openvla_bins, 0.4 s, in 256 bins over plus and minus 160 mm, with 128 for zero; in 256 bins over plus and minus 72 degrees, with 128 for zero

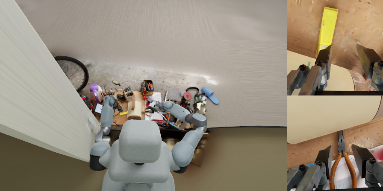R 25 159 1484, -70 22 68, 25 -81 52, 32. L -234 153 1509, 26 37 89, -50 -74 45, 38. Camera 1421, 3 -53 -85

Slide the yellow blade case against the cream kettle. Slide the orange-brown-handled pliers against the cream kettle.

done
